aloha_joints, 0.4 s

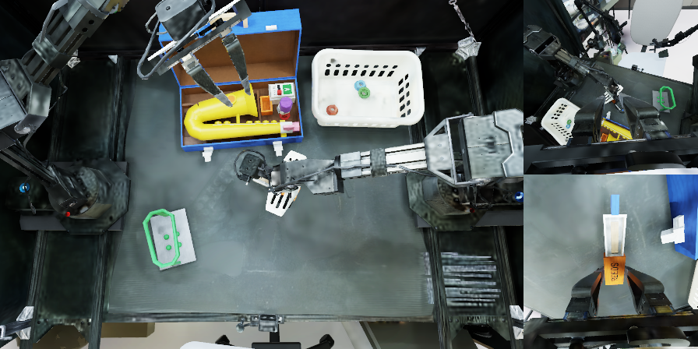R joints -1 21 10 -3 59 27, 7 -54 39, 5 -1 -100, 91 -42 5, 35. L joints 36 12 -34 -59 101 81, 89 41 415, -68 -48 -55, -48 86 -15, 25. Camera -136 -5 860, 22 2 -98, -1 -100 -2
[0.625, 0.213, -0.595, -1.026, 1.770, 1.421, 0.41, -0.014, 0.362, 0.167, -0.052, 1.029, 0.468, 0.59]

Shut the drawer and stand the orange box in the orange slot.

[0.564, -0.044, -0.206, -0.977, 1.480, 1.404, 0.40, 0.035, 0.181, 0.195, -0.105, 1.070, 0.468, 0.00]
